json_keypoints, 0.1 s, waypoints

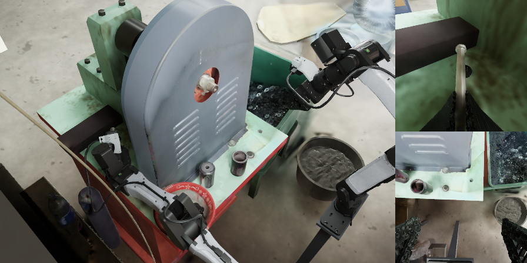R 275 -263 303, 46 1 -89, 1 -100 -1, 94. L 727 147 43, 76 -50 -41, -54 -84 2, 12. Camera 24 464 1006, 43 -46 -78, -73 -68 0
{"right": {"points": [219.9, -263.7, 409.5, 274.5, -205.6, 303.2, 275.6, -319.6, 302.6]}, "left": {"points": [635.8, 207.0, 92.1, 718.7, 133.7, 43.0, 735.8, 160.3, 42.5]}}

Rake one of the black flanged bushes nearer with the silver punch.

{"right": {"points": [219.8, -263.7, 409.6, 274.4, -205.6, 303.4, 275.5, -319.6, 302.7]}, "left": {"points": [633.4, 205.4, 85.1, 718.8, 136.4, 35.6, 729.7, 153.1, 35.3]}}
